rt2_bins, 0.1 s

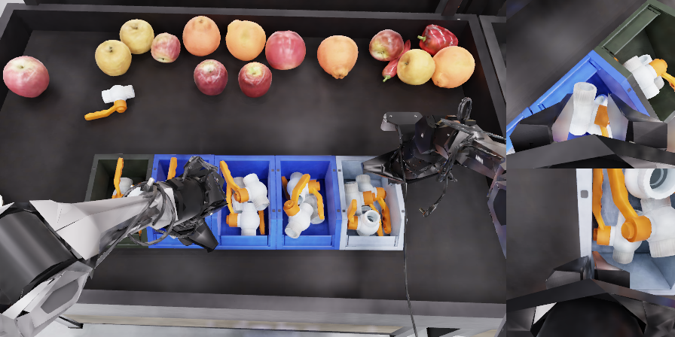R 394 -282 74, 16 0 -99, 0 100 0, 3. L 287 141 99, 16 33 -93, 58 73 36, 39. Camera -3 1 845, 48 0 -88, 0 -100 1

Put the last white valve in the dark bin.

0 128 128 128 128 128 128 255 146 135 139 124 120 134 22
